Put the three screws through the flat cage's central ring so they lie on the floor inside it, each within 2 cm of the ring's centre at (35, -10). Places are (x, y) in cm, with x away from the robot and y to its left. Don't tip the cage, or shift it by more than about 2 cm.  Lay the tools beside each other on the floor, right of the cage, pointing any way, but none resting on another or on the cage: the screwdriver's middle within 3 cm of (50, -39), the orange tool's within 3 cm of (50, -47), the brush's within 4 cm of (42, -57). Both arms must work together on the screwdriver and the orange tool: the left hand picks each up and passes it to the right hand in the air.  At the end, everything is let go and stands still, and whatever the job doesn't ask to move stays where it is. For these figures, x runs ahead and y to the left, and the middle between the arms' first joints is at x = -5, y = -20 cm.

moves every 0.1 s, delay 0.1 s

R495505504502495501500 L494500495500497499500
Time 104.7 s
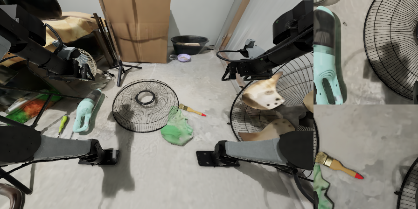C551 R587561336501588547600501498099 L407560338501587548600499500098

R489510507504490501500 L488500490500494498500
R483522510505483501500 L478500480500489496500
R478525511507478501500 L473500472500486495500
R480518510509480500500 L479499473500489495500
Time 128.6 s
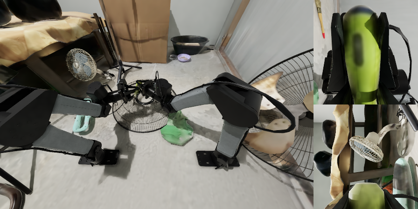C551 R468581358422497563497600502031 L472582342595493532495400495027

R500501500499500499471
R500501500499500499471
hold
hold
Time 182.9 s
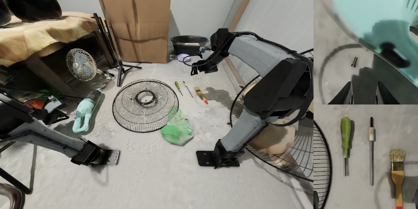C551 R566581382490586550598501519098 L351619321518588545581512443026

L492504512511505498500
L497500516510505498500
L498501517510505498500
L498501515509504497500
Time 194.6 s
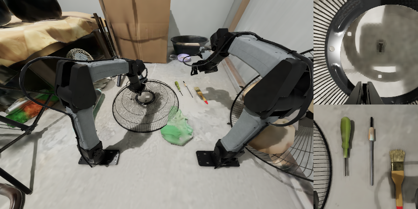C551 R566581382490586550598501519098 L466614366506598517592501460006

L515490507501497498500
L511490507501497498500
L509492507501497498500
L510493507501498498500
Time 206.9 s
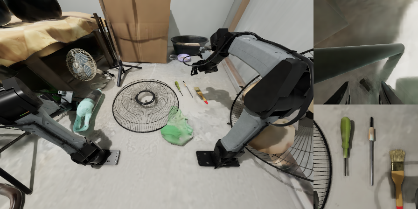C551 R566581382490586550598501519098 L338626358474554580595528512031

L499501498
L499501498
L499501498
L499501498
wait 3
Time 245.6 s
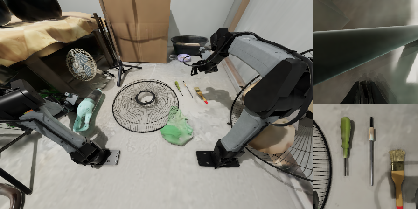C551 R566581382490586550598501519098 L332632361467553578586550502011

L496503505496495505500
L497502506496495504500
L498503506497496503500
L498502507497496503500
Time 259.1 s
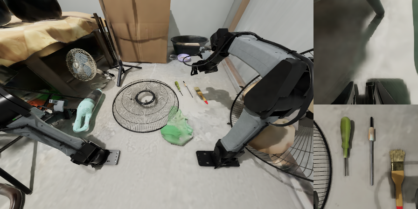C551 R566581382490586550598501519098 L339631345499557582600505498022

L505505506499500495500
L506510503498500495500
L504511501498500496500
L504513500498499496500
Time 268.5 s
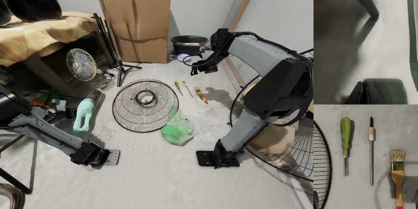C551 R566581382490586550598501519098 L341633347502556583600502496006

L499503498498499500495
L499504498498499500506
L499503498
L499503498
L499503498
L499503498
L499503498
L499504498
L499503498
L499503498
L499503498
L502499493
L504494488498499499500
L507488478
L511481470
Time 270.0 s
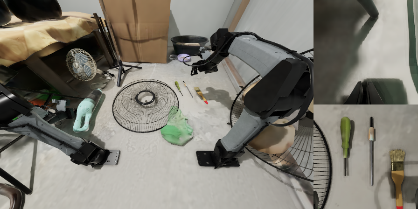C551 R566581382490586550598501519098 L343633346502557582600501496006

L515474463495501498500
L515468462493502499500
L514464467494503502500
L520448476493505505500
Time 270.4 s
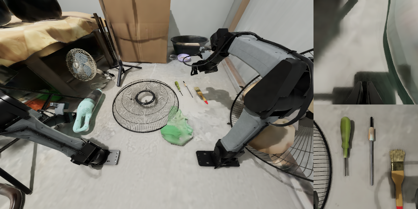C551 R566581382490586550598501519098 L349631334507565575600492497006

L527437482492507507500
L537431494491507508500
L542430505491508509500
L542442513493507509500
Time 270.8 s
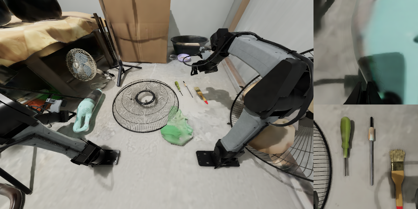C551 R566581382490586550598501519098 L361616330510574566599496490006

L538454514494504507500
L533463513495501505500
L517469510498498505500
L515468513501498507500
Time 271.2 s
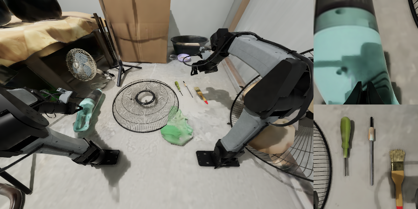C551 R566581382490586550598501519098 L377610333515582555598494482007

L518467518502498508500
L526464523503499509500
L518466520505499508500
L516468519506497507500
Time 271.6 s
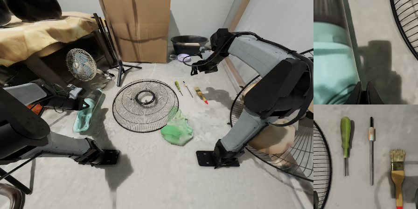C551 R566581382490586550598501519098 L387608337515586549598495478007

L518471521506497507500
L527470526506498507500
L520470523508498506500
L518471523508497505500
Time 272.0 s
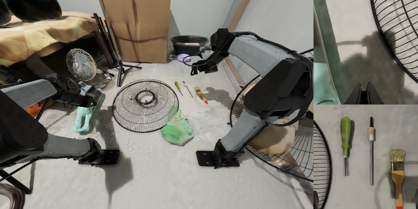C551 R566581382490586550598501519098 L398608340514589543597496476007

L520471524508496505500
L529471528508498505500
L522471526510498504500
L520473526509497503500
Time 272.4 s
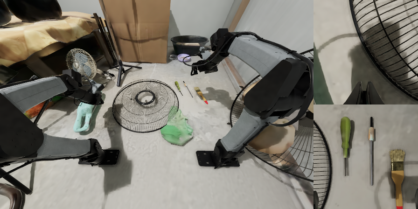C551 R566581382490586550598501519098 L408608343512591539596498473007

L522476527508496502500
L531477531508498502500
L525477528509498501500
L524477527509497500500
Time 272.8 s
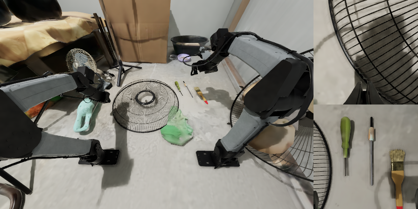C551 R566581382490586550598501519098 L418609346511593535596499471007

L527477529508497500500
L535477532508498500500
L528477528509498499500
L527479526508497498500
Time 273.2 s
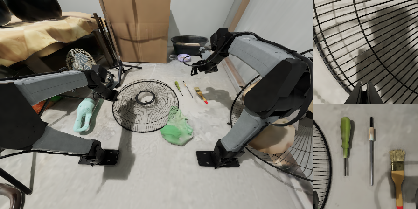C551 R566581382490586550598501519098 L429610349510594531595500469007

L529479527507497498500
L538480531506498498500
L532479527507499498500
L530480525507498498500
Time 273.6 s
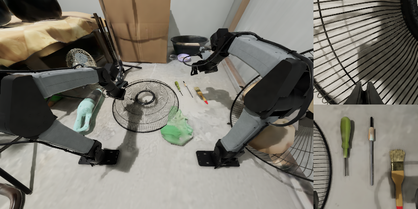C551 R566581382490586550598501519098 L439612353509596528595500468007

L532480524506498498500
L539481528505498498500
L533480524506499497500
L532481523505498496500
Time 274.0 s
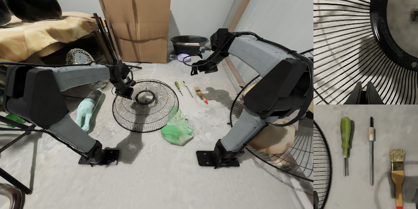C551 R566581382490586550598501519098 L450613357508597524594501466007

L532482522504498497500
L540483526503499497500
L534483521504499497500
L529484519503499497500
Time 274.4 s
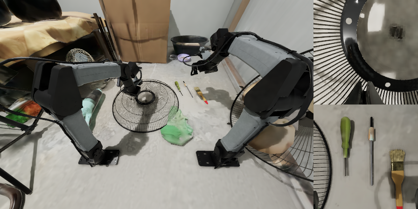C551 R566581382490586550598501519098 L460615360507598520593501464007

L524484518503498497500
L524484521503499497500
L524485519504500496500
L521484516504500496500
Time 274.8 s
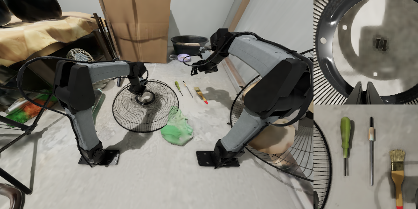C551 R566581382490586550598501519098 L467616363505599516593501464007

L516482515505499496500
L514482516505499496500
L513483516505499496500
L513484516505499496500
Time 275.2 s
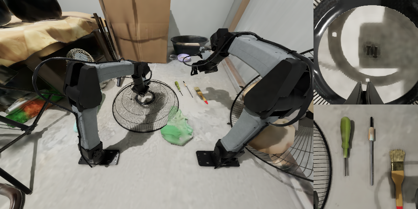C551 R566581382490586550598501519098 L470617364504599514593501463007

L512485516505499495500
L512485516505500495500
L512484516506500495500
L511482515506500495500
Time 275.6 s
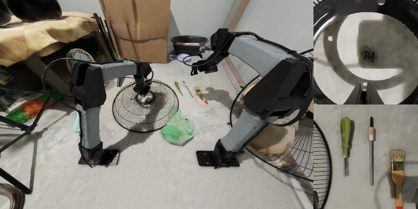C551 R566581382490586550598501519098 L471619365504599512593501463007

L509481514507500495500
L509480513507499495500
L508480513507499494500
L508480513507499494500
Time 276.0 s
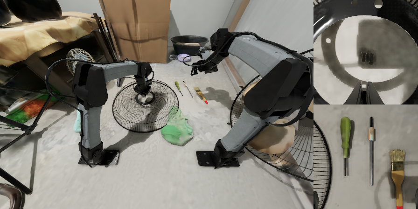C551 R566581382490586550598501519098 L472619365504599512593501463007

L507482512506499495500
L505485509505499496500
L503488506504499497500
L501492504503500498500
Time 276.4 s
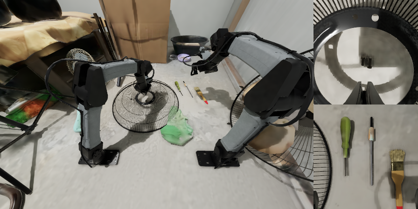C551 R566581382490586550598501519098 L473616368505599516593501463007

L501493502502500498500
L501493501
L501494500
L501495500
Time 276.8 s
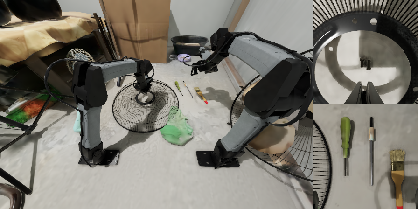C551 R566581382490586550598501519098 L474615368507598517593500463007

hold
hold
L499502500
L499502500
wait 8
L501508503501500500500
L503515506502500499500
L503530507
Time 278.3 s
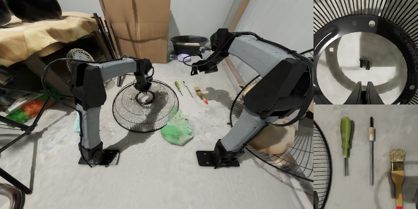C551 R566581382490586550598501519098 L474614369508598519593499463007

L502544505
L501549503
L501550502498500501500
L500544501
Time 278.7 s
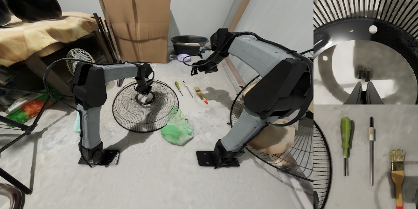C551 R566581382490586550598501519098 L474624369509598520593499463007

L499538499497500502500
L498527498
L499520499
L498518498
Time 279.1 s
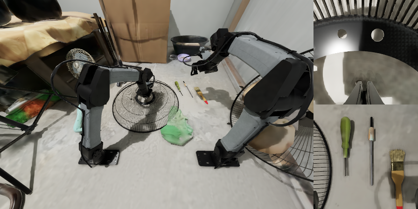C551 R566581382490586550598501519098 L475629370509598520593499463007

L497518496497500502500
L497518496497500502514
L497518495497500502511
L497516495497500502507
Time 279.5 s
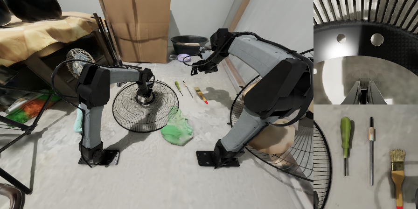C551 R566581382490586550598501519098 L475631370509598520593499463018

L497511496
L498504498
L498504497
L497498496
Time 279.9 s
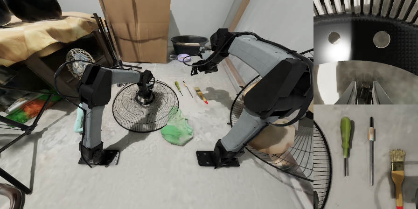C551 R566581382490586550598501519098 L475632370508598519593499463018

L496493494497500502500
L495480493496500502500
L495467493496500502500
L498450499504500499510
L502436506512500496510
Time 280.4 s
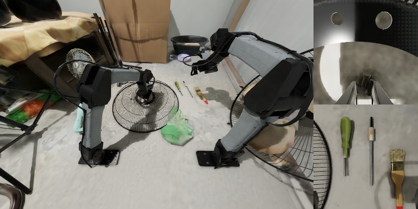C551 R566581382490586550598501519098 L474629368506599515593500463021

L501428501518500493538
L499420495522500491533
L497430493521500492518
L500444496518500493500
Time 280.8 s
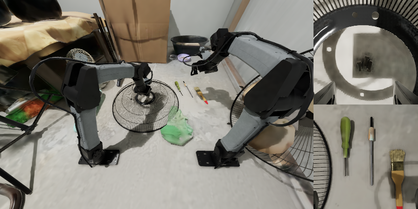C551 R566581382490586550598501519098 L472613365511596527593499463059

L504463502513500495500
L504476504509500497500
L503480505507499498500
L503480504507499498500
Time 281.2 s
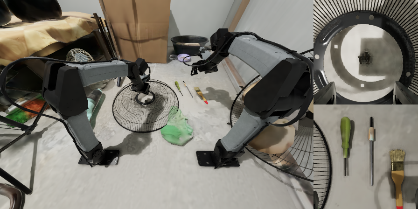C551 R566581382490586550598501519098 L472609364513594532593499463059

L503480504507500497500
L503480504507500497500
L503481504506500497500
L503483503505499498500
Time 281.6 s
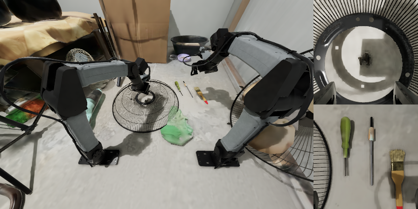C551 R566581382490586550598501519098 L472607365515593535593499463059

L502490502503499499500
L501496502
L500498502
L500498502
